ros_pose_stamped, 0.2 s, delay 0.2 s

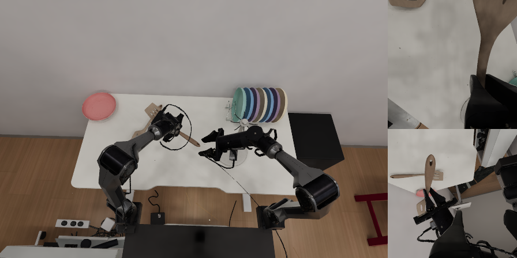R 227 -6 323, 4 82 -57, -96 18 19, 61. L 360 125 211, 35 -3 -94, 79 -53 31, 13. Camera -113 41 1141, 46 -1 -89, 3 -100 2
right_pose: {position: {x: 0.2273, y: -0.0056, z: 0.3234}, orientation: {x: -0.531, y: 0.710, z: 0.357, w: 0.294}}
right_gripper: {position: 0.0607}
left_pose: {position: {x: 0.3597, y: 0.1250, z: 0.2107}, orientation: {x: 0.861, y: 0.476, z: 0.148, w: 0.101}}
left_gripper: {position: 0.0135}

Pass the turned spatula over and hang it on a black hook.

right_pose: {position: {x: 0.2481, y: 0.0142, z: 0.3212}, orientation: {x: -0.436, y: 0.753, z: 0.408, w: 0.276}}
right_gripper: {position: 0.0554}
left_pose: {position: {x: 0.3379, y: 0.1402, z: 0.2794}, orientation: {x: 0.868, y: 0.408, z: 0.231, w: 0.164}}
left_gripper: {position: 0.0000}
